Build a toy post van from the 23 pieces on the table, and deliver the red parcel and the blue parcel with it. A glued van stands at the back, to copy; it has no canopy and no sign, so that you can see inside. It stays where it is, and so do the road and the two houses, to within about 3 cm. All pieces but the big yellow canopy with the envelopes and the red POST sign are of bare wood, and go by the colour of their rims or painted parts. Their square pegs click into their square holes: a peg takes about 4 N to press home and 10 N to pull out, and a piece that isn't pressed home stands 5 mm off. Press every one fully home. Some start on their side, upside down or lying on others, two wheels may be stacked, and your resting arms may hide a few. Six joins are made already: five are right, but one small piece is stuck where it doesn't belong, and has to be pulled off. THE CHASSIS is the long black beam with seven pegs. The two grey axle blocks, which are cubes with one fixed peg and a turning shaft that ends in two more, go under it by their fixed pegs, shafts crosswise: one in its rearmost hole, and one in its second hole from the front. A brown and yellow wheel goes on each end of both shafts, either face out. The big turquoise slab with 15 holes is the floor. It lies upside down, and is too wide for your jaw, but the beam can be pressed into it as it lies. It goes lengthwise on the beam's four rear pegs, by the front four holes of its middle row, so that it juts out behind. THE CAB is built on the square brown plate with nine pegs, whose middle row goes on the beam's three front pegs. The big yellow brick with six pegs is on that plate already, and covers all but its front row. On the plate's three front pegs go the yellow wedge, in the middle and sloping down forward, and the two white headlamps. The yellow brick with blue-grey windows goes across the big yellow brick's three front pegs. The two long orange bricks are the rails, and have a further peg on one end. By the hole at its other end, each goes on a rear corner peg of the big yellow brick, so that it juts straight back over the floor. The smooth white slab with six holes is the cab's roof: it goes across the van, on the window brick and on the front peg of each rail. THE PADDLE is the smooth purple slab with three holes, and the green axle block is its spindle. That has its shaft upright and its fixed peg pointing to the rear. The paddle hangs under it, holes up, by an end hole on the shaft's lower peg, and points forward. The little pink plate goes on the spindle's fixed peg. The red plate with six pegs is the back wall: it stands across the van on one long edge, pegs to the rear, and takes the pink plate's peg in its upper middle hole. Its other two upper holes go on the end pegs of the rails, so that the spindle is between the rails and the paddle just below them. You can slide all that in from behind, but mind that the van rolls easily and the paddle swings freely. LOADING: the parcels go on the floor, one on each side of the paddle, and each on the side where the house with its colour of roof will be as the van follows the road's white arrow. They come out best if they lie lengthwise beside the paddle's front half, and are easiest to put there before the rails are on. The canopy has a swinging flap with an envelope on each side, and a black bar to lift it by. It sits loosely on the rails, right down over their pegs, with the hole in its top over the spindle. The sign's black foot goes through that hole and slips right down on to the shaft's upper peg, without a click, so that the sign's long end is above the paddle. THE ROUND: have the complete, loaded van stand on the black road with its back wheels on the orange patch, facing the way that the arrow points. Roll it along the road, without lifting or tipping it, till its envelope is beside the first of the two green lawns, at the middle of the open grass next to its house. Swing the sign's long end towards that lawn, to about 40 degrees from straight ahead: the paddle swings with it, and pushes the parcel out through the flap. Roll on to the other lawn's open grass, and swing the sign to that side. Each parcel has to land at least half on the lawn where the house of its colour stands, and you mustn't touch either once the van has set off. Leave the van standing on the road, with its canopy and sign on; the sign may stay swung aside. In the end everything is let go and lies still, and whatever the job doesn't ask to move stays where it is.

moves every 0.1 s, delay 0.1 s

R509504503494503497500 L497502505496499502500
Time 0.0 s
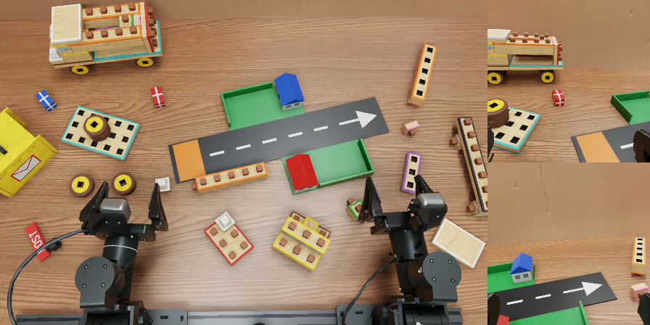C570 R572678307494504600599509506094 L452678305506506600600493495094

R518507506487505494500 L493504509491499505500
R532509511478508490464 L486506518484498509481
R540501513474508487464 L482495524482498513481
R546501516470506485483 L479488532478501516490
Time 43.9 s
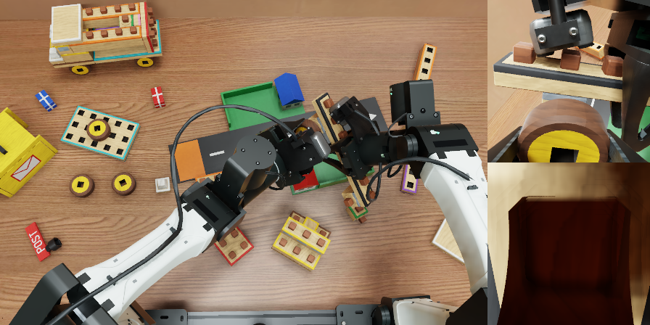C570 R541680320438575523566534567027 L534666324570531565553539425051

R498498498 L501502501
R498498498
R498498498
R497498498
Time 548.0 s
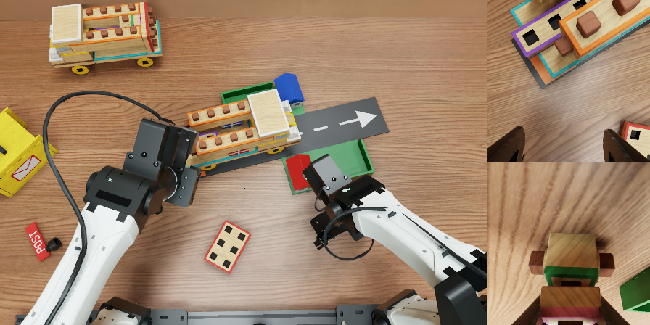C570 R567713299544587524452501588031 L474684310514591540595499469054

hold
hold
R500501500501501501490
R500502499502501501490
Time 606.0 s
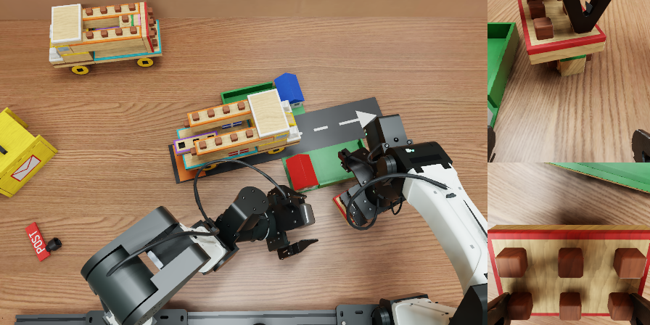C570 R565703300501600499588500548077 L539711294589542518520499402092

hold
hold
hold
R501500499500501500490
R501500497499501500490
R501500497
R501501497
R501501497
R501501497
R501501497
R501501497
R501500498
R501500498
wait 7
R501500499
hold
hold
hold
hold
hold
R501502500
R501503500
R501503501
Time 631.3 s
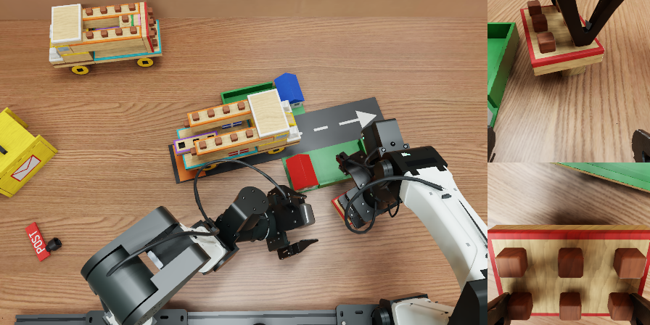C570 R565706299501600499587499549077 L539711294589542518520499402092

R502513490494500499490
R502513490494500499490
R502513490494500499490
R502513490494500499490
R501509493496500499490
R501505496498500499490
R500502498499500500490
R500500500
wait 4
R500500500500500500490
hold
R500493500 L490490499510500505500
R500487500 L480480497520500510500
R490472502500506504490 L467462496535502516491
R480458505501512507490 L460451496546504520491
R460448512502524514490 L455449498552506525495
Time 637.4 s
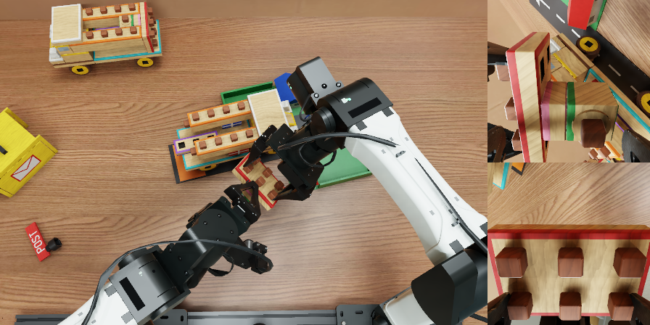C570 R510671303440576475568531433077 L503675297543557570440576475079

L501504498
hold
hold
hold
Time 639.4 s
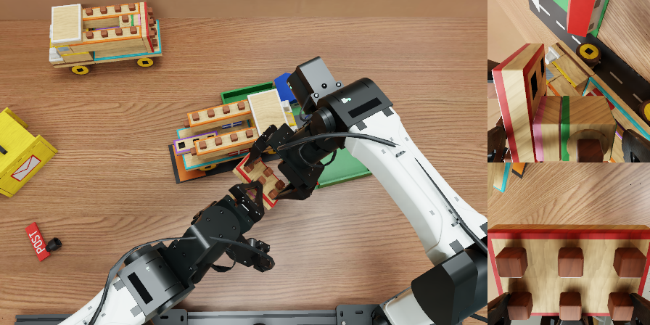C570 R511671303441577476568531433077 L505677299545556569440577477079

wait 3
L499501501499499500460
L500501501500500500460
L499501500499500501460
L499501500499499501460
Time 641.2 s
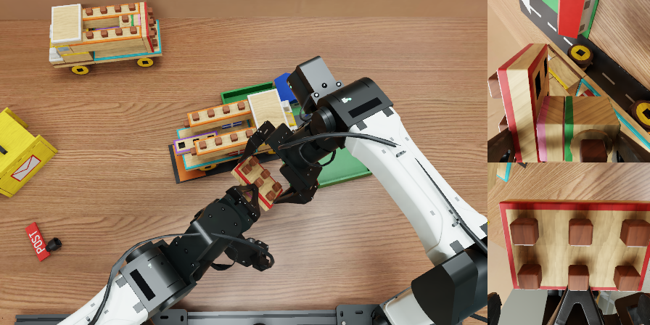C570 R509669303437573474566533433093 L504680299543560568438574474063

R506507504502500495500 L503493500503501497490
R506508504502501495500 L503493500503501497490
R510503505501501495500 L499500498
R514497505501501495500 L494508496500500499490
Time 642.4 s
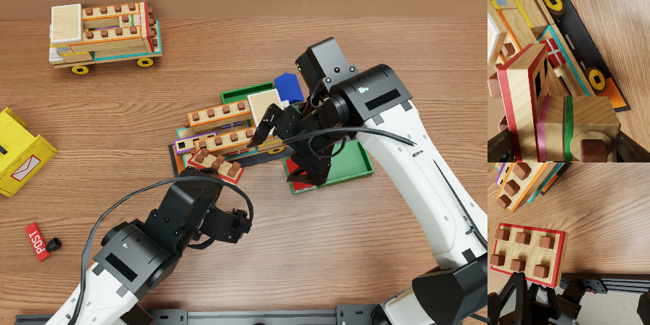C570 R513665313449586497580546462090 L485676305520577561476564427063

R515520530547479475494 L477486518480455477490
R518521531547481472500 L477488519481454478490
R519522533546484470500 L476491519483453479490
R521523534545487468500 L476494519483452480490
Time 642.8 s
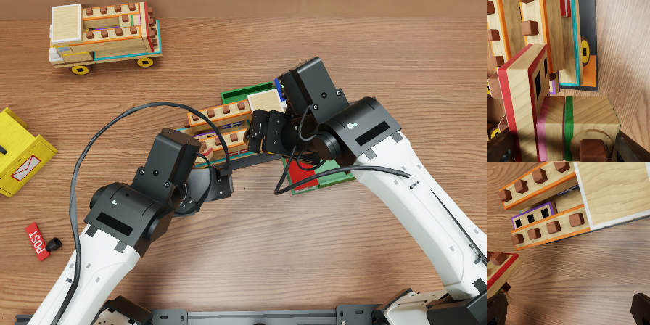C570 R513668323461586535592539506085 L474674310506587548525545414063

R521524533540492469500 L476496519484451481490
R521525531535495470500 L477498519485451482490
R519524525523499476500 L477501519486450483490
R517522517512501482500 L476503519487449484490
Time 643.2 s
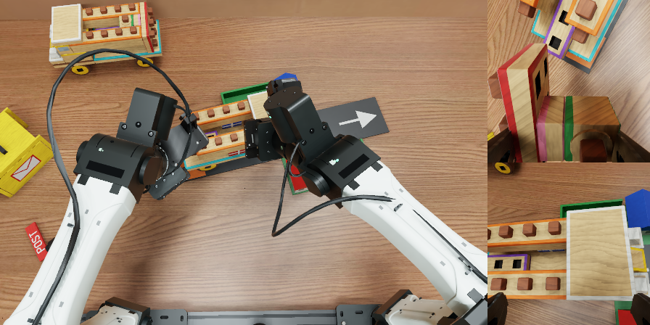C570 R515674333475572565596511526085 L464675315498595531571523433063

R513517510505502488500 L476505519487448486490
R509517505501502492500 L476507518487448487490
R507519503499502493500 L476511519487448489490
R506519502499502495500 L475515519487448490490
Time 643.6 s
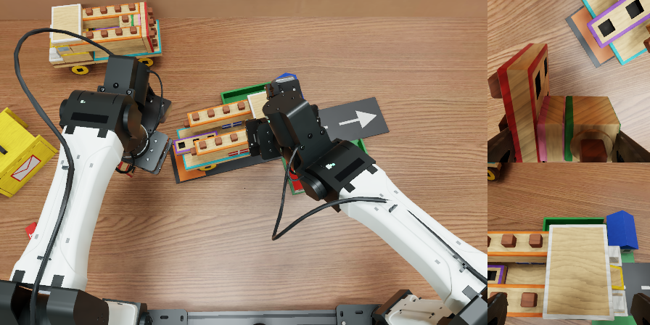C570 R516673335479570569596503526085 L454679321496599514597507477063

R506519502498502496500 L479518516489453492490
R505518501498502496500 L483519514490459494490
R504515500498502497500 L492511508494473496490
R503508501 L498504506497485497490
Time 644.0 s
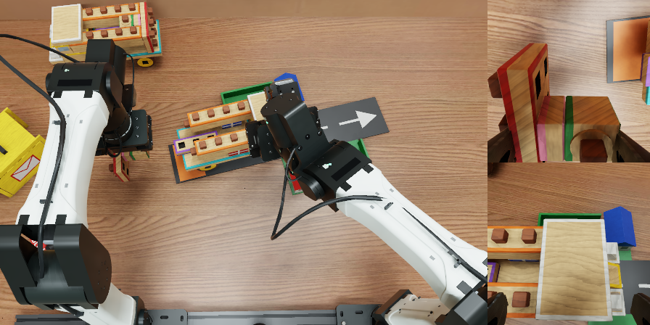C570 R517677335482571568597500525084 L447686325498600501598502519063

R502503501 L501498503500493498490
L501497503500496498490
L500498503
L500498503
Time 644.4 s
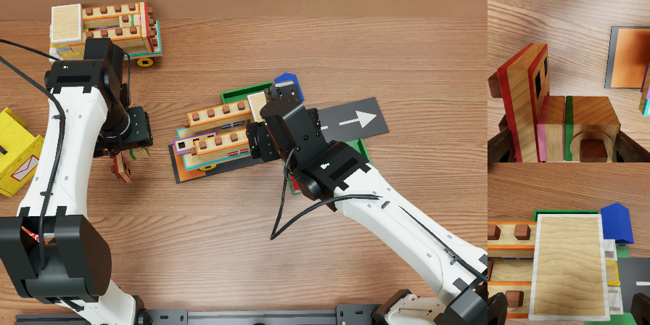C570 R518678335483571568597499525084 L447686325499600501597500524063

L500499502
hold
hold
hold
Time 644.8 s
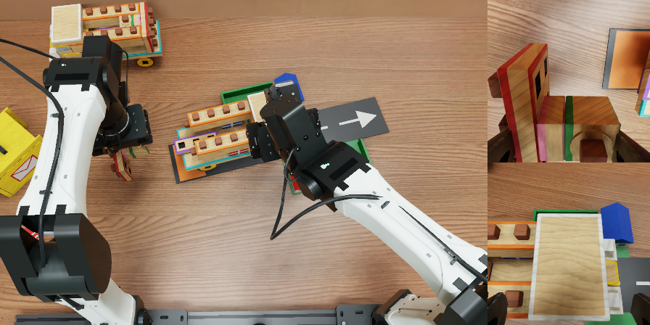C570 R518678335483571568597499525084 L448685325500600501597500525063

hold
hold
R498505506
R496510511
R496510509500500499500
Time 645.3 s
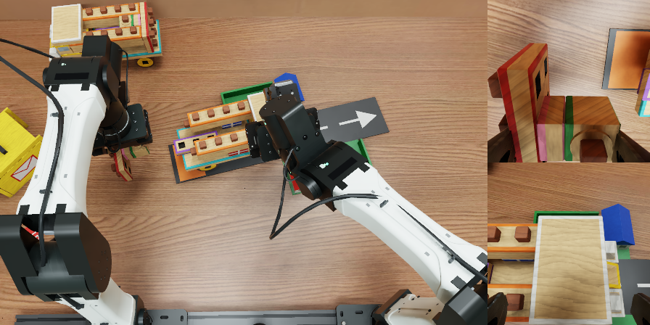C570 R517679337483571568597500525084 L447685326500600501597500525063

R499508510
R501504511
R502505512
R502504510
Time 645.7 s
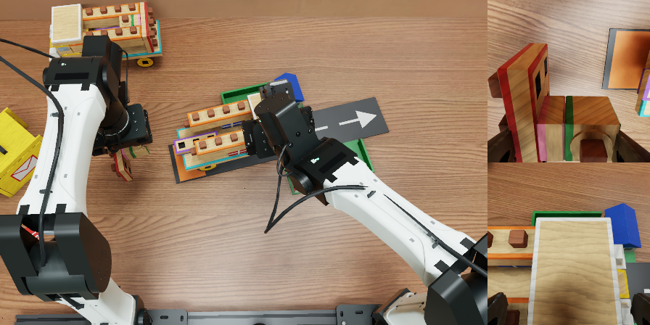C570 R516683339484571568597499524084 L447685326500600501597500525063

R501502508
R500501508
R499502508
R498503509
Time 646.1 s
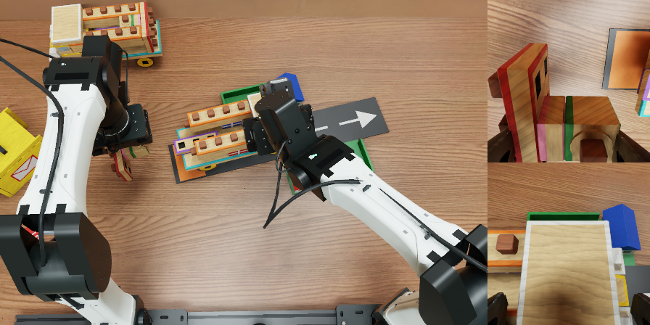C570 R516685341485571569597499523084 L447685326500600501597500525063

R499501507
R499500505
R500499503
R500499503
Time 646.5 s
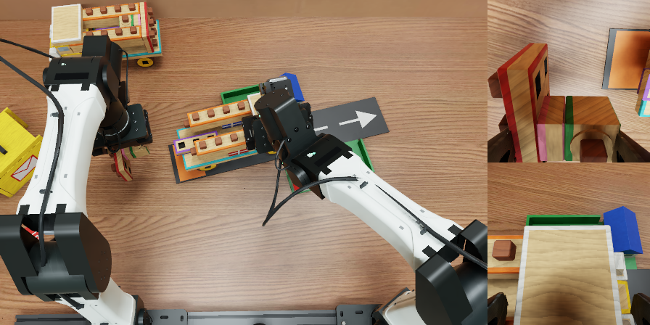C570 R516685342484571569597499523084 L447685326500600501597500525063

R500499503
R500499503
R500499503
R500499503
R500498502
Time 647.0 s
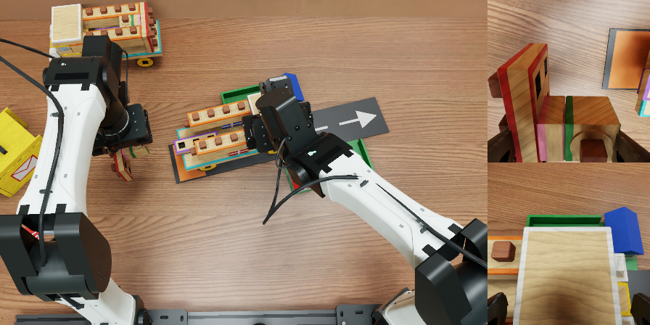C570 R516685343483571568597499524084 L447685326500600501597500525063

R500498501
R499498500
R499498500
R499498500
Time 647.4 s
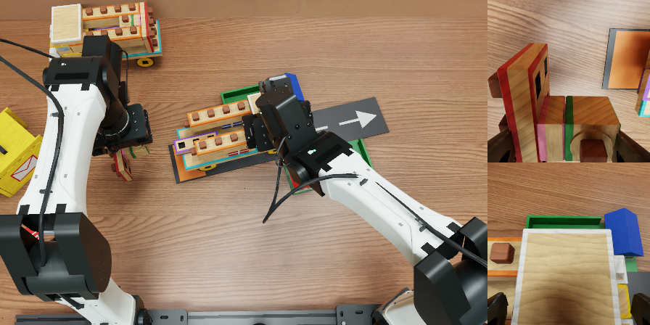C570 R516685343483571568597499525084 L447685326500600501597500525063

R500498500
R500498500
R500498500
R500498500
R497497498
R495496496
R494496496
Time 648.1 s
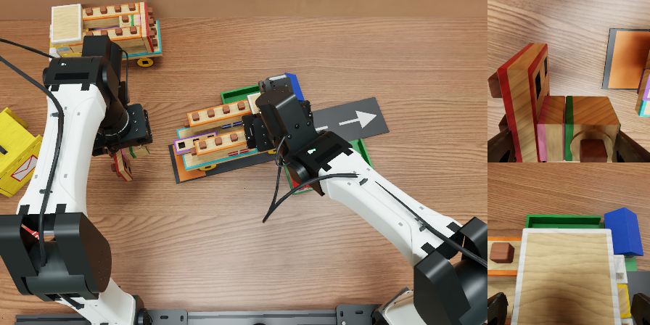C570 R516685343484572568597498525084 L447685326500600501597500525063

R495496497
R495496498
R496497498501501502460
R497497499501501502460
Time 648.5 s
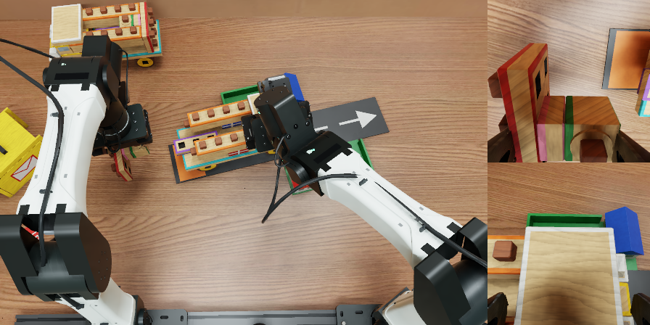C570 R516685343484572568597498525064 L447685326500600501597500525063

R497497499501501501460
R497497499501501501460
R497497499501501501460
R498497499501501501460
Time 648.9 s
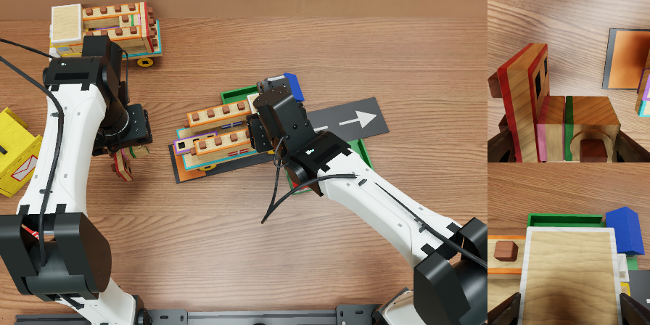C570 R515685342484572568597498525063 L447685326500600501597500525063

R499497500
R500498500
R500498500
R500498500
R500498500
R500498500
R500498500
R500498501
R500498501
R500498501
R500498501
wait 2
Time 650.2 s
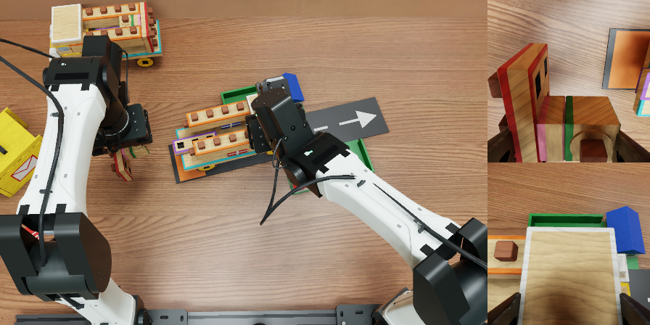C570 R515685342484571568597498524063 L447685326500600501597500525063

R494498499
R489498497
R484498496
R482498497
R482498498
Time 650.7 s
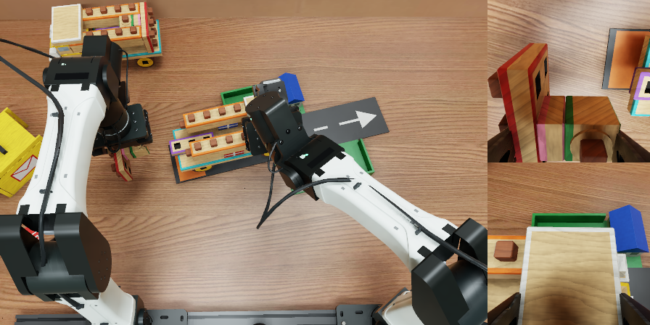C570 R512685341485571569597498523063 L447685326500600501597500525063

R485498499
R487498500
R487498500
R487498500
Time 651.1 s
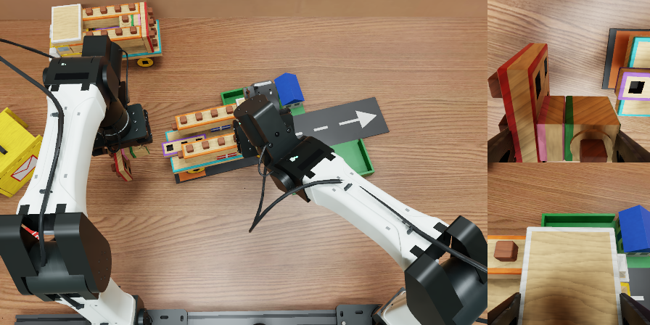C570 R509685340485571569597498523063 L447685326500600501597500525063

R487498500
R490498500
R493498501
R494498502
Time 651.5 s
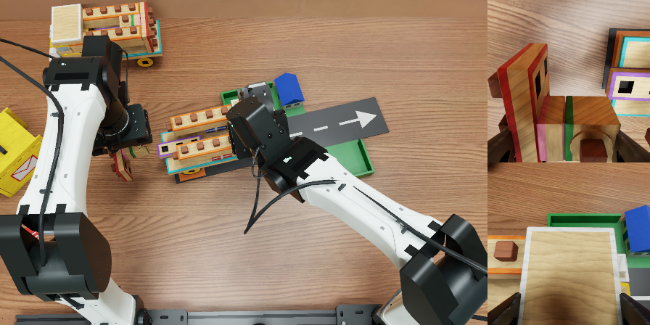C570 R507685340485571569597498523063 L447685326500600501597500525063

R495498502
R495498502
R495498502
R495498501
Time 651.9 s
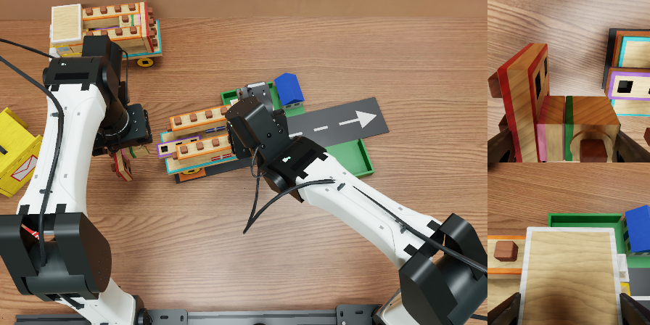C570 R507685340485571568597498523063 L447685326500600501597500525063

R497498501
R498498501
R498498501
R498498501
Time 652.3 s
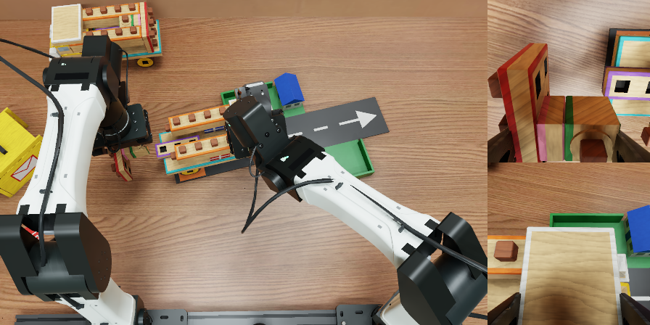C570 R506685340485571568597498523063 L447685326500600501597500525063

R499498501
R499498501
R499498501
R499498501
R499498501
R499498501
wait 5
L508496505500503500490
L514492509501505500490
L516491512502505500490
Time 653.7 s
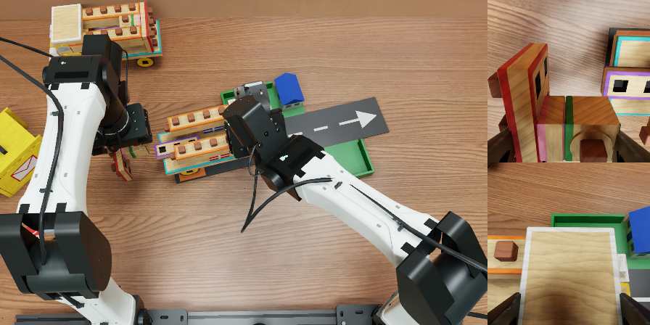C570 R506685340484572568597498524063 L448684327500600500597500525063

L517498509501505500490
L516504506501504500490
L514508504
L512508502
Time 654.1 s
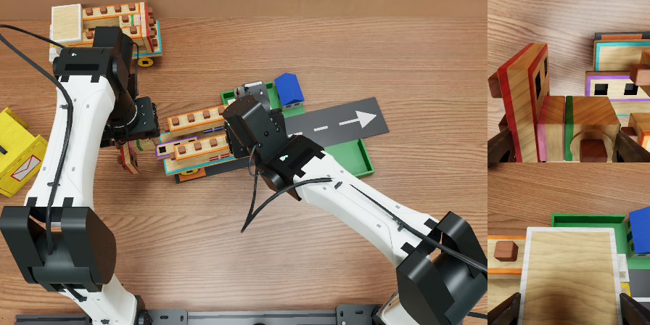C570 R506685340484572568597498524063 L452684329500600501598500520063

L510508502
L509511500
L508513499
L508516497
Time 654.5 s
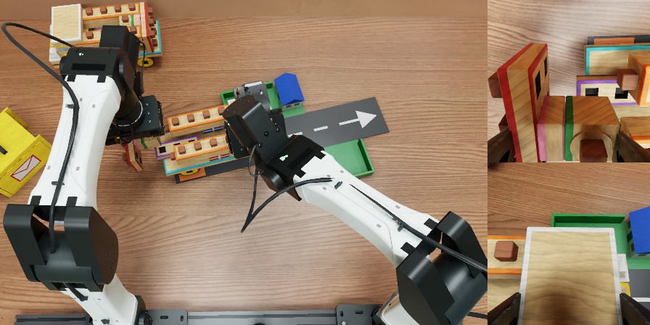C570 R506685340484572568597498524063 L454684330500600504598499520063

L507515495497501500490
L507512495497501500490
L506510496
L505509496
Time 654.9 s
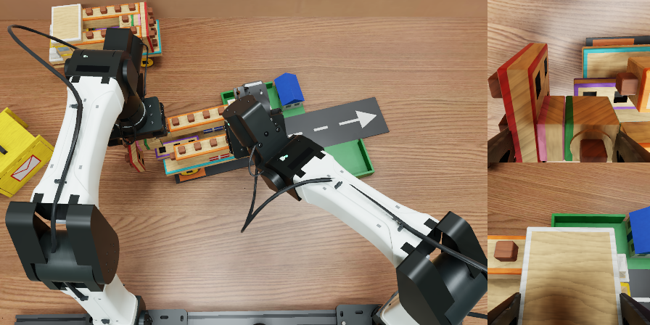C570 R506685340484572568597498524063 L454686330500600503598499520063

L505509496
L505509496
L504507497
L502504498
hold
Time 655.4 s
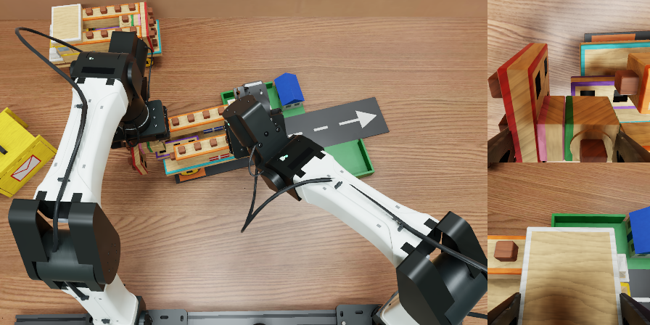C570 R506685340484572568597498524063 L455688329500600501598500519063

hold
hold
hold
L501502501
L502505501499501501490
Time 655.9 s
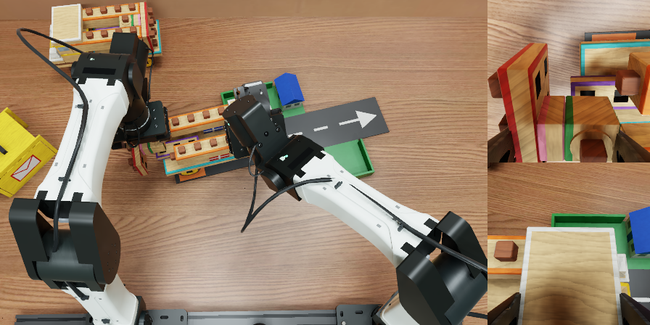C570 R506685340484572568597498524063 L455688329500600501598500519063

L502505500
L502506500
L502506500
L501506500
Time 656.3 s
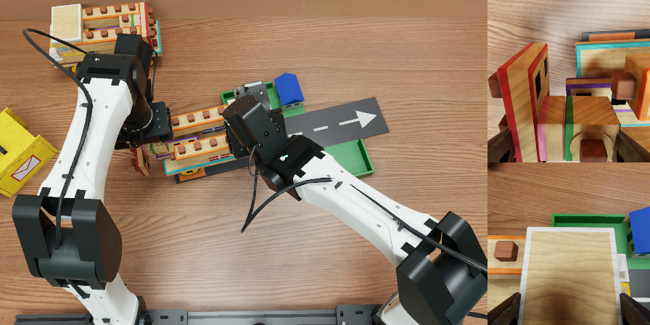C570 R506685340484572568597498524063 L457690329500600501598500518063

L501505499
L500503500
hold
hold
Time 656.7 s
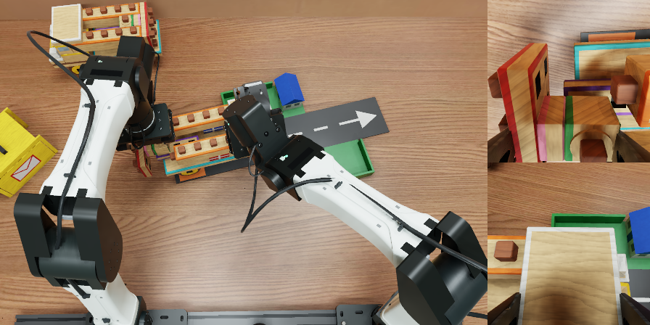C570 R506685340484572568597498524063 L457691329500600500598500518063

hold
hold
L498501499499499501490
L496501498
L496501498
L496501498
L497501498
L496501498
L496501498
L497501498
L498501498
L498501498
L498501498
L498501498
L499501498
L499501499
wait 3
L499500501
L499500502502500500490
L499500503
hold
hold
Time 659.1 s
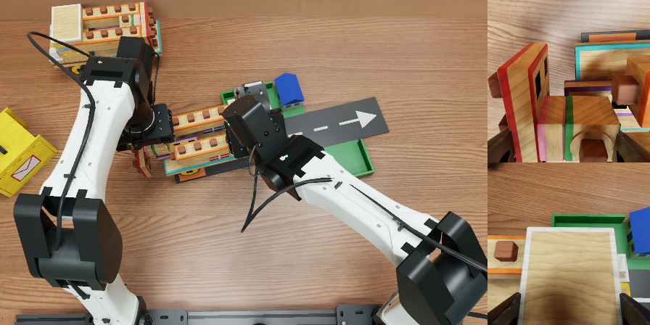C570 R506685340484572568597498524063 L457691329500600501598500519063

hold
hold
hold
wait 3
L499501498498500500490
